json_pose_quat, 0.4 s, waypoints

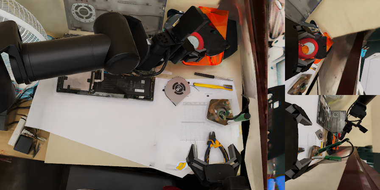R 250 -226 110, 95 15 -27, 16 -99 0, 107. L 523 -134 171, 54 -61 -57, -75 -67 0, 75. Camera 148 29 849, 27 -5 -96, 14 -99 9
{"right": {"position": [0.250, -0.226, 0.110], "rotation": [0.046, -0.795, -0.063, -0.602], "gripper": 0.107}, "left": {"position": [0.523, -0.134, 0.171], "rotation": [0.190, 0.810, -0.362, 0.421], "gripper": 0.075}}

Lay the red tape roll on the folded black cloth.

{"left": {"position": [0.561, -0.171, 0.167], "rotation": [0.188, 0.808, -0.360, 0.427], "gripper": 0.060}}
